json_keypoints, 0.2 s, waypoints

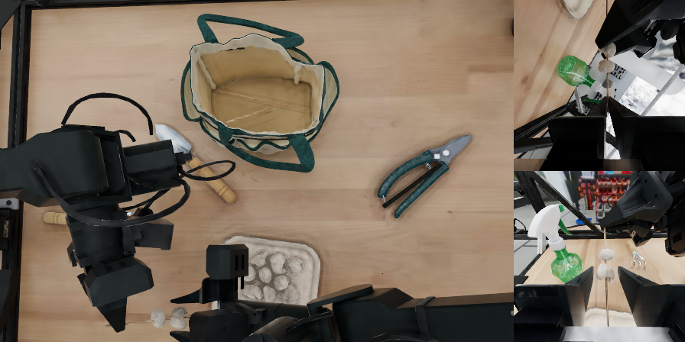R -110 143 110, 0 91 -41, 100 0 0, 35. L -108 208 155, -95 -14 -29, -18 -55 82, 1. Camera 4 -1 706, 12 8 -99, 0 -100 -8
{"right": {"points": [-110.2, 33.4, 159.2, -138.2, 142.8, 110.0, -82.7, 142.9, 110.1]}, "left": {"points": [5.1, 224.5, 190.4, -110.2, 202.0, 163.9, -106.5, 213.8, 146.3]}}

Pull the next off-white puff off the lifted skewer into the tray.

{"right": {"points": [-110.6, 33.2, 159.7, -133.1, 142.5, 110.5, -89.7, 143.0, 110.7]}, "left": {"points": [5.2, 224.4, 190.4, -110.1, 202.4, 163.2, -106.6, 213.4, 146.9]}}
